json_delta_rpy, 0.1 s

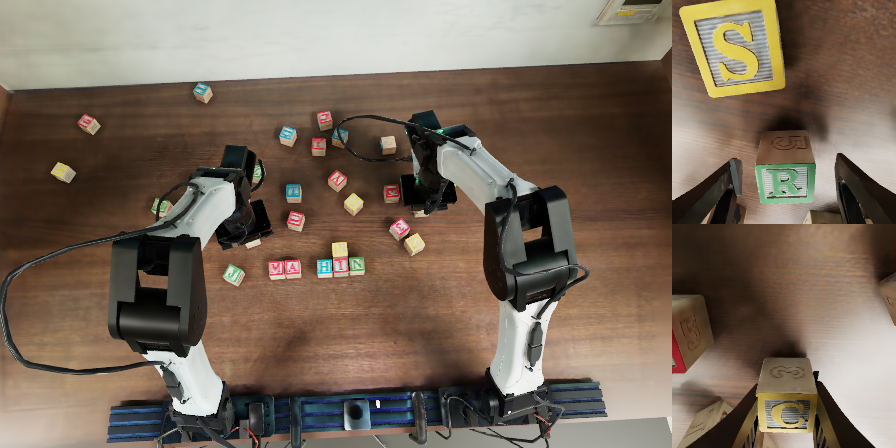R 395 -162 28, -1 0 -100, 3 -100 0, 29. L 343 201 26, 0 0 -100, 31 -95 0, 59. Camera 22 31 908, 36 -1 -93, -4 -100 -1

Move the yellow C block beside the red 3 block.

{"right": {"position": {"x": 0.0, "y": 0.5, "z": 0.1}, "rotation": {"roll": 0.0, "pitch": -0.1, "yaw": 0.2}, "grip": 0.17}, "left": {"grip": 0.55}}
